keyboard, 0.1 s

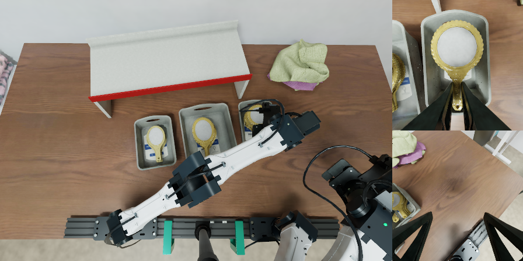R 422 587 74, 43 79 43, 71 -1 -70, 91. L 239 707 245, 3 91 41, 100 -3 0, 17. Camera 792, 1 94 34, 100 -1 0

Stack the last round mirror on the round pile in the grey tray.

L> d1 f3 k1 l1 x2
